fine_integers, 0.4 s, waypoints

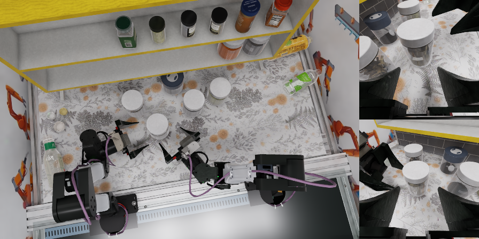R 202 38 119, 88 48 -4, 48 -88 -5, 91. L 244 150 56, 25 -96 -12, -97 -24 -10, 92. Camera 36 42 1130, 22 -4 -98, -18 -98 0
20173,3775,11856,-19802,-4573,-18776,9129,24377,14955,5608,14583,-12450,13903,9152

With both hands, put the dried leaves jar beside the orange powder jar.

20119,4541,10440,-19803,-4579,-18109,9055,24475,14673,4699,14161,-12913,13966,9128
